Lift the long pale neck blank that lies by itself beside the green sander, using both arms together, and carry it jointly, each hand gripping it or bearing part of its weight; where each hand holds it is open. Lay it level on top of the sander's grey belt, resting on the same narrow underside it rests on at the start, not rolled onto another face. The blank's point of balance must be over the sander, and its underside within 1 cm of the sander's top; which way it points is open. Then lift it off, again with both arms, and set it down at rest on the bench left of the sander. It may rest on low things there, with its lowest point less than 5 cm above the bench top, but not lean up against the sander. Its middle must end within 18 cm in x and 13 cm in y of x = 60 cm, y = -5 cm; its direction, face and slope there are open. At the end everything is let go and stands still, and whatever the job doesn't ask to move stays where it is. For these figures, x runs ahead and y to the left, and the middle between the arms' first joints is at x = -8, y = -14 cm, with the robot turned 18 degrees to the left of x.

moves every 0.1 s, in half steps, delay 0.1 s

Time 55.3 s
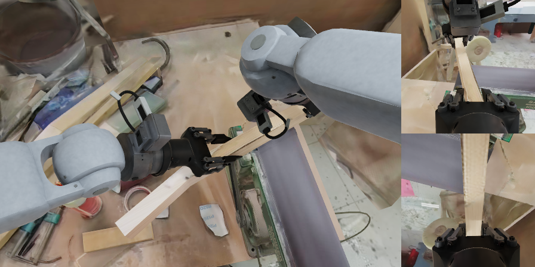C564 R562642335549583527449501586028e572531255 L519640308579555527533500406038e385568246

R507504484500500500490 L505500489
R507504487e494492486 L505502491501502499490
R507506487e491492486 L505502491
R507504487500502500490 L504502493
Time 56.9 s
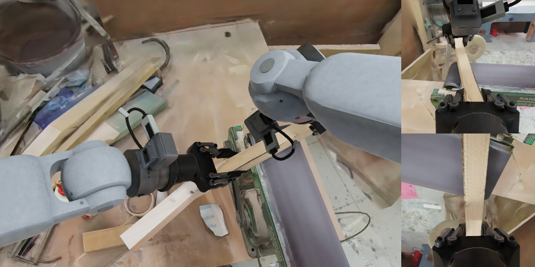C564 R565646328549583527451501587028e572530252 L521644302580555526531500405038e385569247

R501508496 L501504499
R500506497500500500519 L500502500500500500519
R500506497500500500519 L500502500500500500519
R501506496497500500517 L499502501500500500516
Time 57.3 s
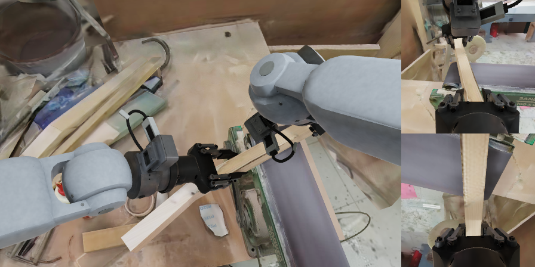C564 R565646328549583528450500587035e572530251 L522644300580554525530500404045e386569247

R504506490497502500505 L491504516501496501505
R504506490 L491504519
R504508487 L489504520
R504508487 L489504520
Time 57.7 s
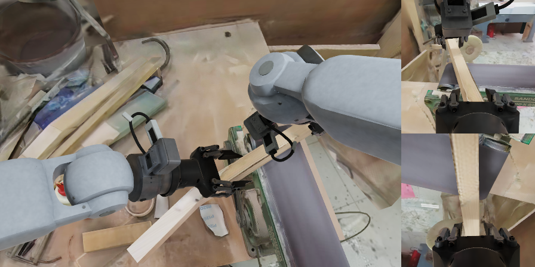C564 R565646329549582529450499587046e572530252 L523644299581554523528499404055e386569248

R504508487 L489504520
R505508489 L489504520
R505508489 L489504520
R503506491 L490504513
R503506491 L493502507
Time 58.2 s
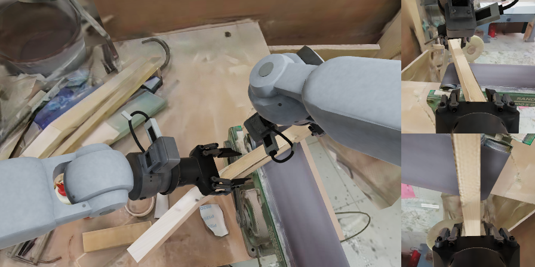C564 R565646329549583529450499587046e572530252 L522644301580554525530500404055e386569248

R503506491 L496502504
R503506491 L496502504
R503506491 L496502504
R504504493 L496502504
R503502497 L496502504
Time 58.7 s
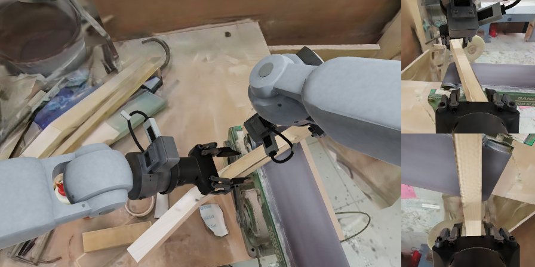C564 R565647328549583528451500587046e572530252 L522645301580554525530500405055e386569248

L497500503
hold
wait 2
R501500499497500500460 L500500503500498500460
R501500499497500500460 L500500503500500500460
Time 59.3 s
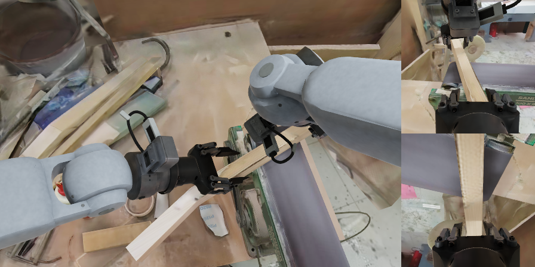C564 R565647328549583527451501587040e572530252 L522645301580554525530500405051e385569247

R500500500500500500465 L500500500500500500460
R499500501500498500472 L503500494500502500464
R499500501500498500472 L503500494500502500464
R499500501500498500472 L504500493499502499464
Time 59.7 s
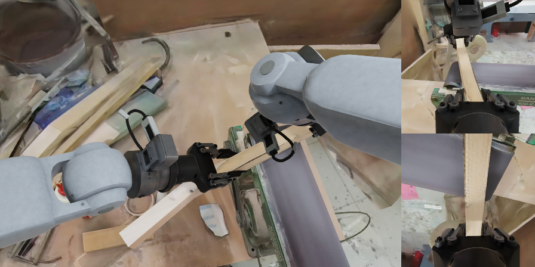C564 R565647327549583526451501587028e572530252 L521645302580554526531500405037e385569247

R497494506 L501494496
R496488507 L501488499
R495484511 L500484503
R493480519 L499482507
R493484516 L500486503
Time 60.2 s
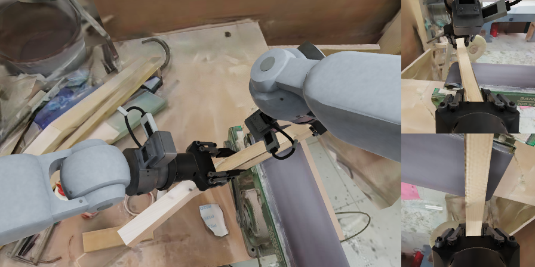C564 R565646328549584525451503587029e572530252 L520643303580555525531499405037e385569247

R496490510 L501492499
R499492507 L504494496
R499492507 L504494496
R499492507 L504494496
R499492507 L504494496
R499492507 L504494496
R499494507 L504496496
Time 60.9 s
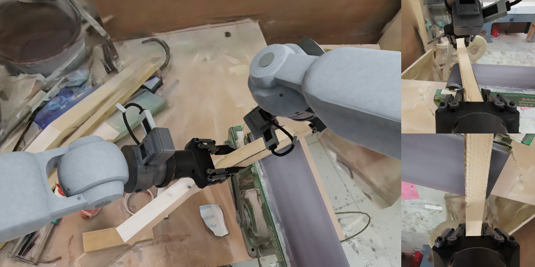C564 R565645328549584525451502587029e572530252 L520643304580554526531500405037e385568246

R499496507 L504496496
R499496504 L504498496
R499498504 L503498494
R499498504 L503498494
R499498504 L504498493
L504498493
L504498493
L504498493
R493494510 L499494501500500500490
R488488519503498500490 L495488509
R485488525 L492488514
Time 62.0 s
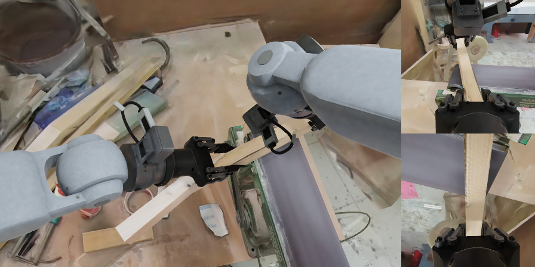C564 R564644330549583526451502587029e571530252 L520642305580554527532500405037e385568246

R484490526500498500490 L491490516500500500490
R482492527 L488492516
R484494523500498500490 L489492514500498500490
R484496523 L489494514
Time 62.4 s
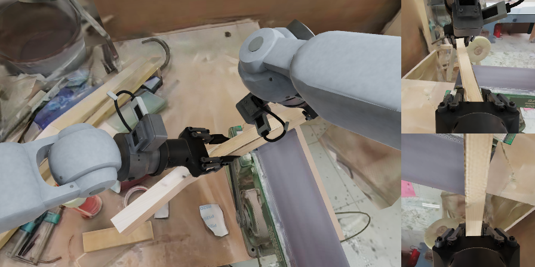C564 R561642335549583527449501586029e568530254 L517640309579554528533500406037e384568245

R484498523501498501490 L489496514
R481498526e501510520 L486498517500500500490
R481498526500496500490e501512523 L488498516
R481500526 L488498516500498500490
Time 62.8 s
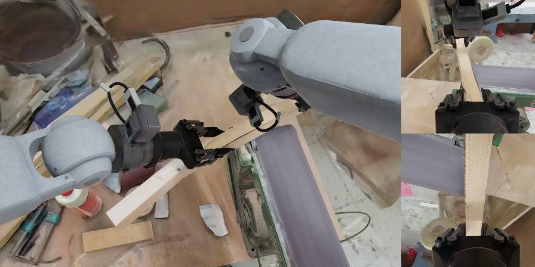C564 R557641340548583528448501585029e566532258 L514639313579555529534500406037e384568244

R484500523 L489498514
R484500523499498501490 L489500514
R484502523 L489500517500500500490
R482502525500498500490 L489502517499498499490
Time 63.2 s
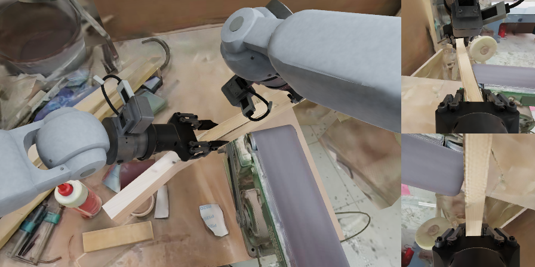C564 R554641344548583529446501584029e565533261 L511639317578555530536500407037e383568244

R484502523500498500490 L488502516
R484504523e502514521 L488502516499498499490
R484504523501498501490e505514521 L491502516
R485506522500498503490 L491506516
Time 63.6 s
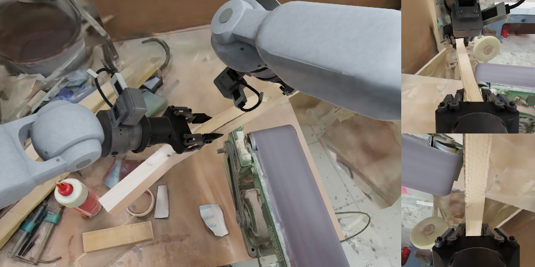C564 R551641349547583530445501583029e563535265 L508639321578555531538500407037e383569244

R485508522499496501490 L491508516501498499490
R484510526 L491510516
R484510526 L491510516500498500490
R485510525500498500490 L491508516
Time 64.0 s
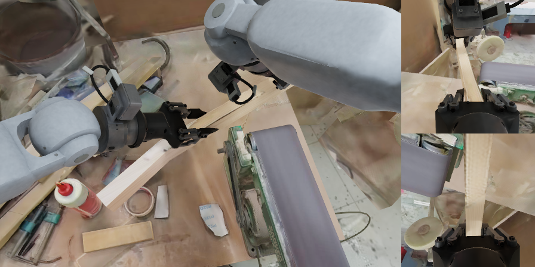C564 R548642354546583531443501582029e561537269 L506640325577554533540500408038e383570244

R488508522e505516521 L493508513500498500490
R489512520500496500490e506518522 L496512513
R489516520 L496516513500498500490
R488518522499496501490 L495516514
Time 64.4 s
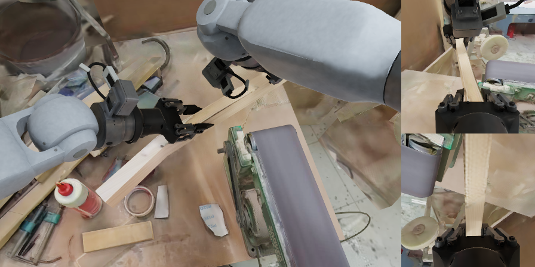C564 R545644359546583532441501581028e560541273 L504642328576555535542500409038e383571245

R488518524 L495516514500496500490
R489516523501496501490 L496516516
R491516519 L498516511500498497490
R491518519500498500490e506522522 L498518511500498497490
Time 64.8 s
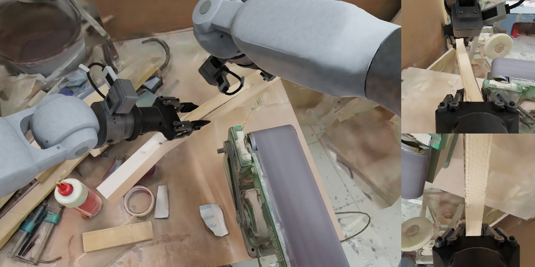C564 R542647363545583534439501579029e559543276 L502645331575555537544500410038e383572246

R491522519499496501490e506524525 L498520511500496500490
R491524519 L500522511
R493522519499496501490 L500522511500498500490
R492522520 L500522511
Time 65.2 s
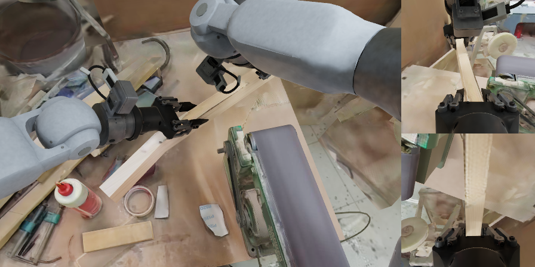C564 R540651367544583535437501577029e559547280 L501648334574555539547500412038e384573248

R492520517500496500490 L502520510500498500490
R493522516e508524521 L503522508500496500490
R495524514500496500490e511526521 L504524507
R493530513 L503528506500498500490
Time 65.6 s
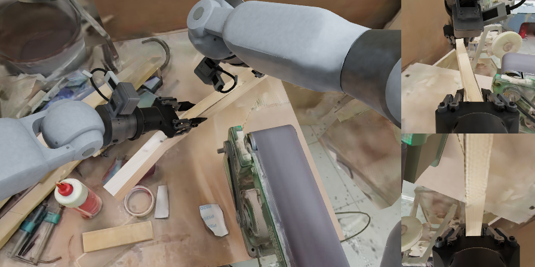C564 R539655371543583536434501575029e558551284 L500653337573555541549500413038e384575250

R493526516499496501490 L503526508500496500490
R493526516 L503526508
R496524513500496500490 L504524507500498500490
R496526513e509524517 L503526506500498500490
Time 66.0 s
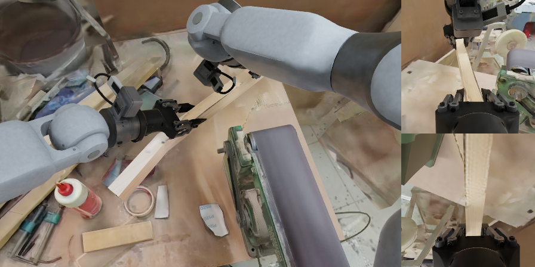C564 R537659374542583537432501574029e558555287 L500657339572555543552500414038e385577252

R496526513499496501490e512528519 L504526507500496500490
R496528513 L504528507
R496526513499498501490 L506528505501498499490
R495526514500496500490 L504528507501496499490
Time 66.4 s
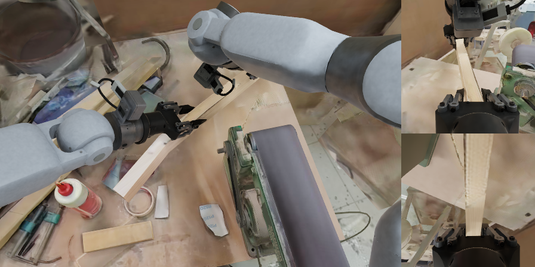C564 R536664377540583539430501572029e559559290 L500662341570555546554500416038e386579255

R495526511 L504528504
R498526511497496500490e510528515 L506526505499498501490
R498526514e513530518 L507526507500498500490
R496528513499496501490 L507528507500496500490
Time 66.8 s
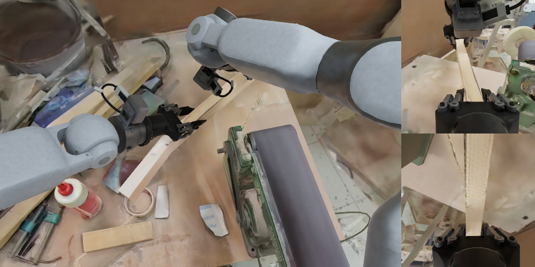C564 R535669380540583540428501569029e558563292 L500666343569554548557500418037e387581257

R496528513 L507530507
R499526513500496500490 L507528507500498500490
R496524513 L506526505500498500490
R496524513499496501490e510528512 L507526507500496500490
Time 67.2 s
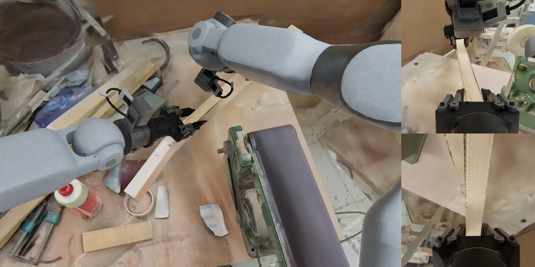C564 R535674383538583541426501567029e558568295 L500671345568554550559500419037e389584260

R496526516499496501490e513532515 L507528507
R498528511499496501490 L507528507500498500490
R498526514 L507528510500496500490
R496524516500496500490 L507526510
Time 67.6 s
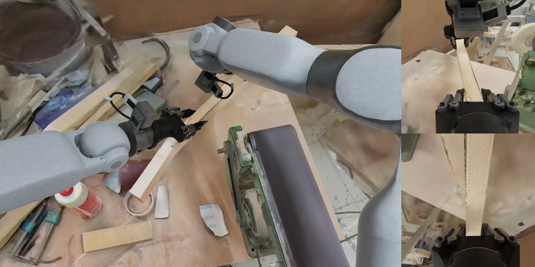C564 R534679387537583542424501565029e559573297 L501676348566554552562500421037e390586262

R496524513 L507526507500496500490
R498522514499496501490e509530511 L509524508
R498524514499496501490e514534511 L510526510500496500490
R498526514499496501490 L510526510
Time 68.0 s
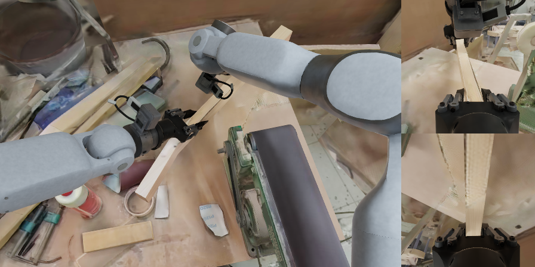C564 R533683391535583544421501562029e559578300 L502681350564554555565500424037e393589265

R498526514499496501490 L510526510500496500490
R496524519499496501490 L509526511
R498522514500496500490 L510524510500496500490
R498520517500496500490e506530508 L510522510e519508518
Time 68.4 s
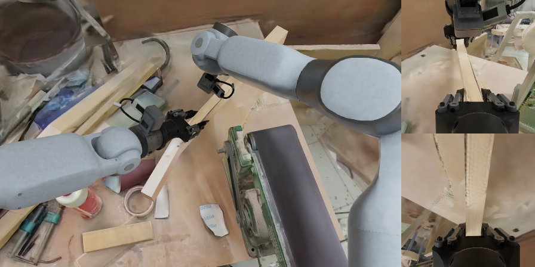C564 R532688394534583545419501559029e559583301 L502685353562554557567500426037e395592268

R499522516497496500490e509534508 L512524511499496499490
R498524517499496501490 L510526512500496500490
R498524517499496501490 L512526511500496500490
R498522517499496501490 L512524514500496500490
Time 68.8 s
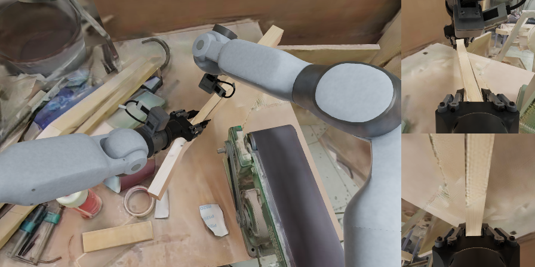C564 R532692398532583546417501556029e559588302 L503689355560554559570500428037e398594271

R499520516499496501490 L510522512500496500490
R499522516500496500490 L512524511
R498524514e503532506 L512526511500496500490
R498526514500496500490e506536505 L512528511
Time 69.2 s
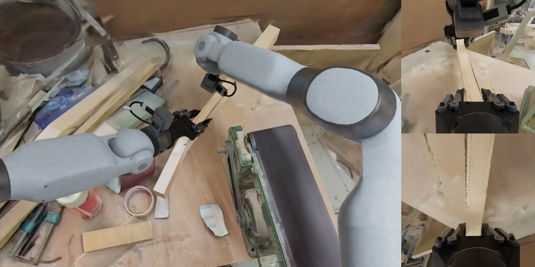C564 R532696403531582547415502553029e557594304 L505694359558554561573500431037e401598274

R499526513497496503490 L512526511500496500490
R498524514 L510526512
R498522514499498501490 L512524511500496500490
R498524511501496501490 L509526508
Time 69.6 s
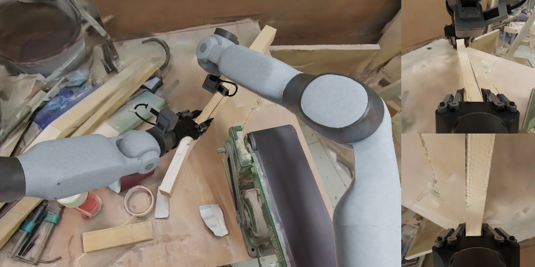C564 R532701406529583547414501551029e557599304 L506698361556554562574500433037e404601276

R497524509 L510526507500498500490
R497526506e500530503 L509526505
R497524506497498500490e501532501 L510524504501498501490
R497522503 L509522503
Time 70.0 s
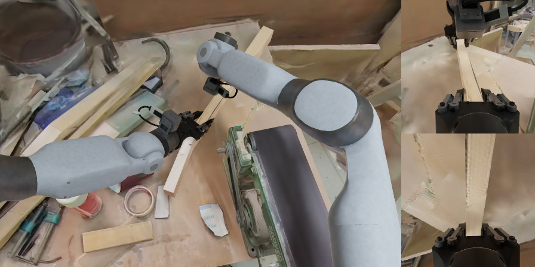C564 R532705408528582549413501549029e556604305 L507703363555554563576499435037e406604277

R499518504 L509520503
R496516504500498503490 L507518504
R497516503 L507518501500500500490
R497514500 L508516500
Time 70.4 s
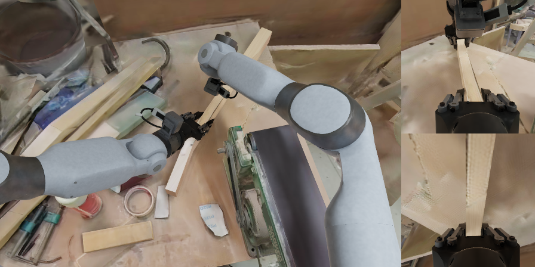C564 R532708410527583549412501548029e555607305 L507706364554554564577500436037e408607278

R496512499 L507514498
R497510500 L507514498
R496512499 L507514498
R497514497 L507516496
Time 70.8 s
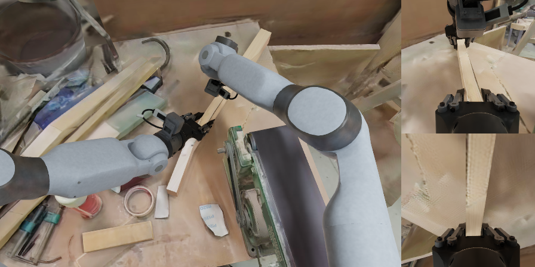C564 R532710410527583549412501547029e554609305 L507708365554554565577500436037e409608279

R496512499e503518500 L506514497
R497510497e504516498 L506514497
R497512497 L507512496
R498512496 L507514496e513500507
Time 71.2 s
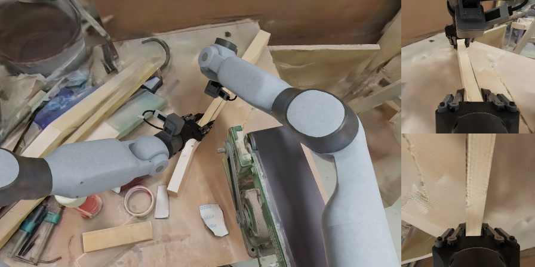C564 R532713410527583549412501547029e554612305 L507710365554554565577499436037e410610279

R497512497 L507514496e514500508
R497510497 L507514496
R496510499 L506514497
R497512497 L507514496500500500490
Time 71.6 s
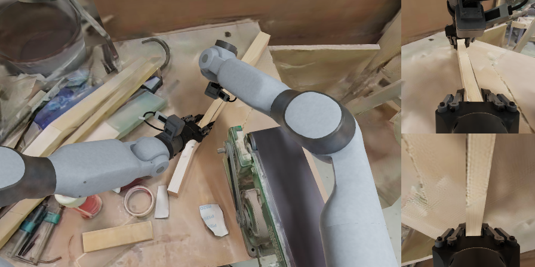C564 R532714411527583549412501547029e554613305 L507712365554554565577500436037e411610280

R496508496 L507512496
R496506496 L507508496
R496504496 L505506494
R496504496 L505506494
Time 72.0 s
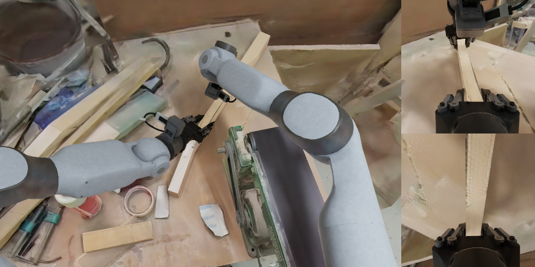C564 R532715411527583549412501547029e553614305 L508712366553554565578500437036e412611280

R497504494 L505506494
R497504494 L505506494
R496504496 L505506494
R496504496 L505506494
R497504494 L505506494
R496504493 L505504494
R494504495 L504504496
R494504495 L504502496
R494504495 L504502496
R494504495 L504502496
R494504495 L504502496
R494504495 L504502496
R496502496 L503502497
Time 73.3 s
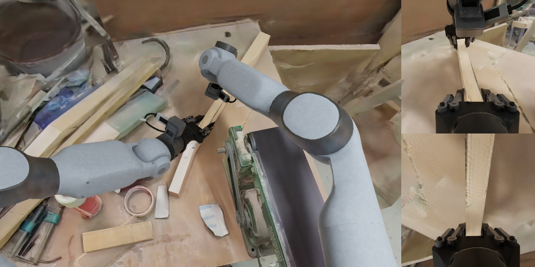C564 R532715411527583549412501547029e553614305 L508713365553554565577500437036e412611280

R496502496 L503502497
R494502497
R494502497
R494502497500498500522 L501500499500500500524
R494502497500498500522 L501500499500500500524
R496500499500498500519 L500498500500500500521
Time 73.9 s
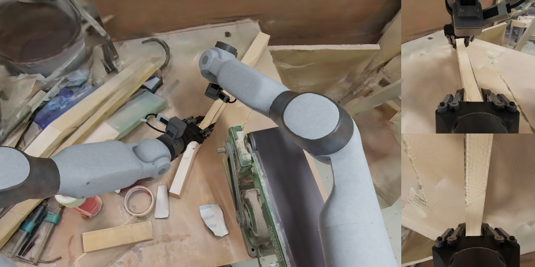C564 R531715411527583549412500547037e553614305 L509713364554554564577500436045e412611280

R507504496499500499505 L489498509501498501506
R508506494 L486498512
R508508494 L485496513
R510508495 L485496513
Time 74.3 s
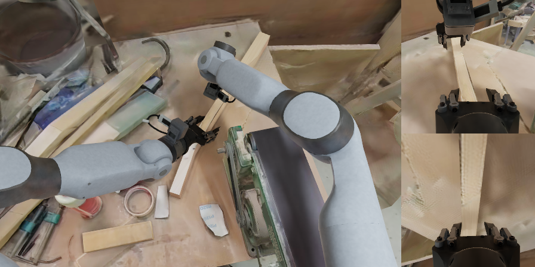C564 R530714411526583550411500546049e554613305 L510713363555554563576499435059e412611280

R510496493499502499517 L483486512501496501516
R508484491499502499517 L483474509501496501516
R508476491499502499511 L479466511501494501511
R507478490 L472464515501494501500
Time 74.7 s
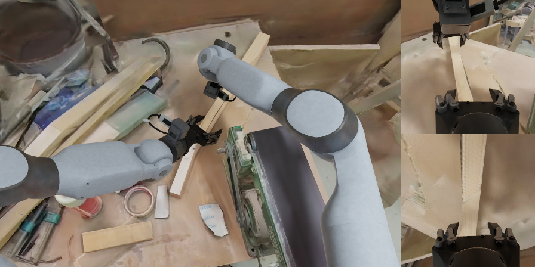C564 R530711411526582550411500546064e554611305 L511711362555555563575499434073e412609280

R507480487 L474464514
R507480487 L474466514503494500500
R505480489 L475466512503494500500
R504480487 L472466512500494500500
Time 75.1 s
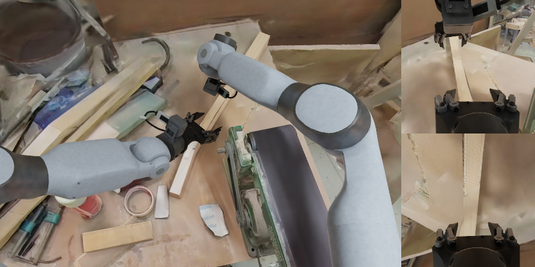C564 R530705409526582550411500546065e557606305 L510705361556555563575499434074e409605279

R504480484 L469464512501494501500
R505480486e521494498 L472464512503494500500
R505486486e520500499 L473472511503494500500
R502492486 L473476511501494501500
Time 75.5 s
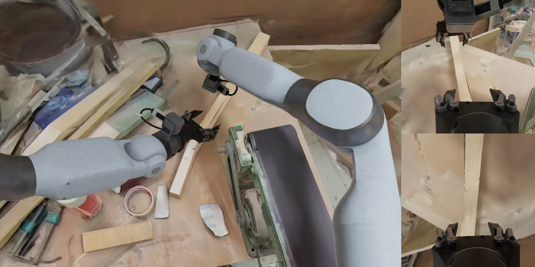C564 R529700408526582550411500546065e560603304 L508700360556554563575499434074e406601277

R502494486 L473478511501494501500
R504490487 L474476514503494500500
R507498490 L475484515501494501500
R507504493 L478490518501494501500
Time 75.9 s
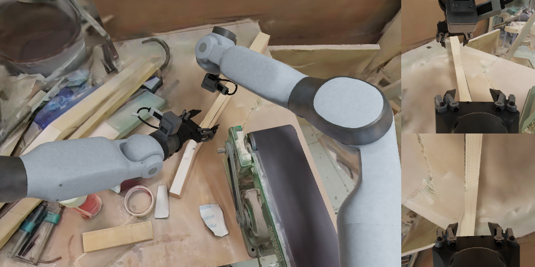C564 R528697406526582550411500546065e561602304 L507697359555555563575499434074e405599276

R508508494 L481492518503494500500
R508508494 L481492518503494500500
R508508494 L479494516501494501500
R508508494 L479496516501494501500
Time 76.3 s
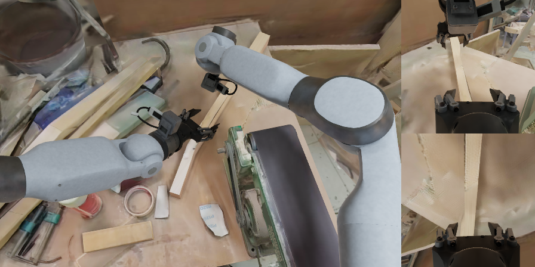C564 R528697406526582550411500546065e561602304 L507697359555555563575499434074e405599276

R508508494 L478494518501494501500
R507506496 L479494519501494501500
R506504497 L481494518501494501500
R504502498 L481494518503494500500
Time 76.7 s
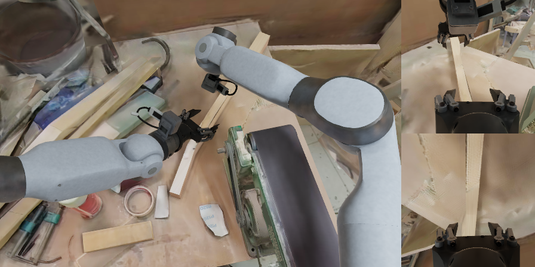C564 R529698406526583550412500547065e561602304 L507697359555555563575499434074e405599276

L481492518503494500500
L481494518
L479496516
L478496518
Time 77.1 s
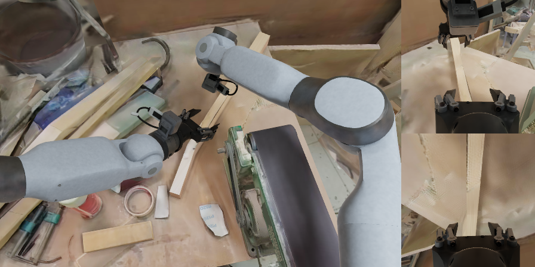C564 R529698406527583549412500547065e562602304 L507697359555554563575499434074e405599276

L478496518
L479494516
L479494516
L478496518
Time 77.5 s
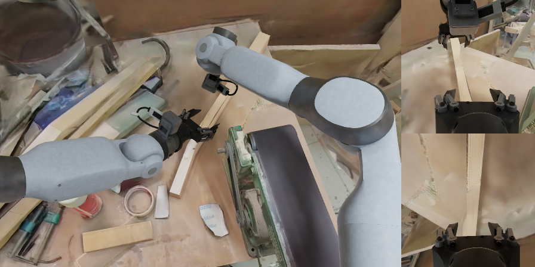C564 R529698406527583549412501547065e562602304 L507697359555554563575499434074e405599276

L478496518
L478494518
L479494519
L478496518
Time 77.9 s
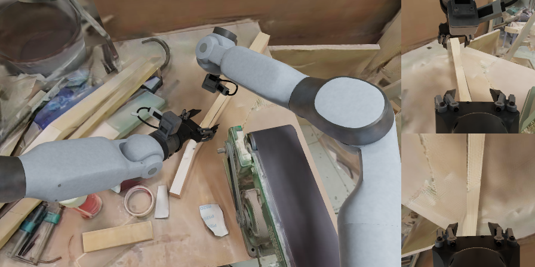C564 R529698406527583549412501547065e562602304 L507697359555554563575499434074e405599276

L478496518
L479494519
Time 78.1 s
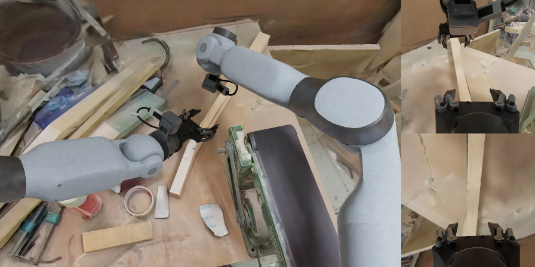C564 R529698406527583549412501547065e562602304 L507697359555554563575499434074e405599276

done
